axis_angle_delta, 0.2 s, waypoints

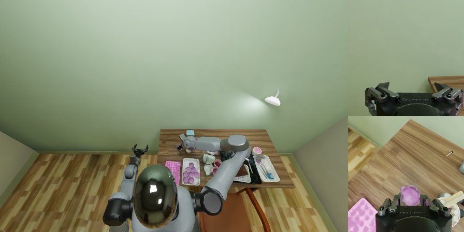R 508 -118 117, 35 24 -91, 54 -84 -1, 41. L 543 228 168, 95 -14 -29, -15 -99 -1, 102. Camera -98 -64 1289, 65 -2 -76, -6 -100 -3

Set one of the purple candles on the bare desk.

right position: 6.7 0.6 -1.4; rotation: -0.19 -0.16 0.97 2.3; gripper: 2.5
